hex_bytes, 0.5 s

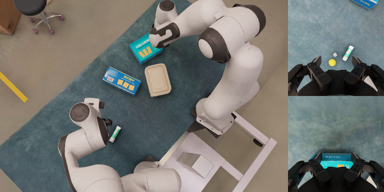R 97 1181 616, -3 100 -1, 55 1 -83, 80. L -221 1060 108, -1 100 -1, 100 1 -6, 85. Camera 1233, 0 97 23, 100 0 0

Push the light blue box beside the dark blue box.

4CF7E38028037FC7210F1800800800800800800000
